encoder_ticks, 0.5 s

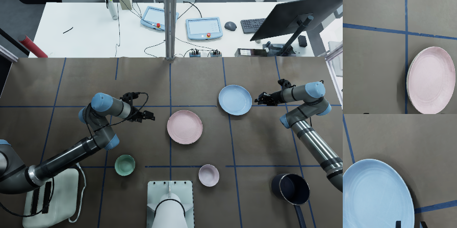R joints 68 -76 62 -19 142 78, 594 -563 87, 17 44 -88, -31 -83 -47, 29. L joints -41 -117 -98 -129 -129 -78, 451 122 179, -1 -52 -86, -1 -86 52, 88. Camera 192 -5 1068, 31 0 -95, -1 -100 0
2823,1184,2754,1836,3662,2938,29,1579,716,938,581,584,1160,88

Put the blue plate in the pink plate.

2762,1248,2589,2018,3610,3024,29,1579,716,938,581,584,1160,88
